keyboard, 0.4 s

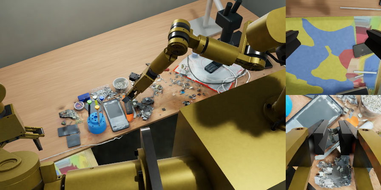R -65 886 747, -46 87 19, 40 0 92, 15. L -380 814 444, -1 100 1, 90 0 44, 91. Camera 953, 0 76 65, 100 0 0

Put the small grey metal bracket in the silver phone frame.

R> a41 f21 s47 i2 q12 j6 x5
